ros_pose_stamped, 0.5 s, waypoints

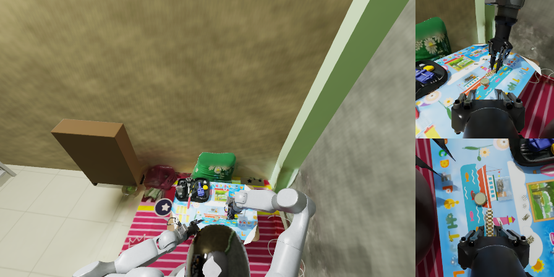R 458 -100 12, 1 21 -98, 99 -14 -2, 24. L 385 44 66, 56 -63 -54, -75 -67 0, 43. Camera -43 26 1274, 70 4 -71, 9 -100 3
right_pose: {position: {x: 0.4579, y: -0.1000, z: 0.0117}, orientation: {x: -0.750, y: -0.653, z: -0.072, w: 0.075}}
right_gripper: {position: 0.0236}
left_pose: {position: {x: 0.3849, y: 0.0438, z: 0.0657}, orientation: {x: 0.801, y: -0.359, z: 0.438, w: 0.194}}
left_gripper: {position: 0.0426}

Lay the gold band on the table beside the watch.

right_pose: {position: {x: 0.4602, y: -0.1041, z: 0.0422}, orientation: {x: -0.751, y: -0.652, z: -0.075, w: 0.073}}
right_gripper: {position: 0.0258}
left_pose: {position: {x: 0.3848, y: 0.0437, z: 0.0656}, orientation: {x: 0.801, y: -0.359, z: 0.438, w: 0.194}}
left_gripper: {position: 0.0432}
